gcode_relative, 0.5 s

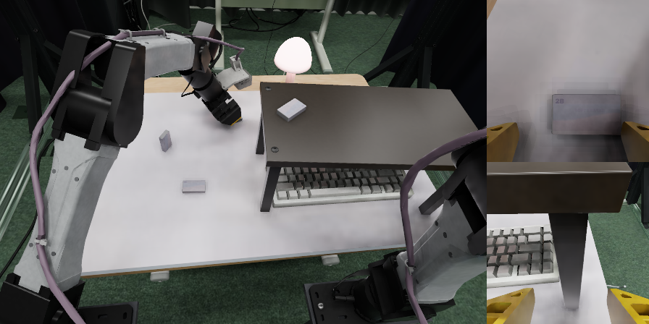R 132 -451 123, 91 -9 -41, -9 -100 0, 50. L 497 -39 23, 21 -45 -87, -91 -42 0, 71. Camera -86 13 558, 60 -12 -79, -11 -99 6

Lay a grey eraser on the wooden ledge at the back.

T1 G91 G1 X0.0 Y0.0 Z0.0 A0.0 B0.0 C0.0 S50.0
T2 G91 G1 X1.3 Y0.9 Z0.6 A0.0 B-0.2 C0.1 S72.2
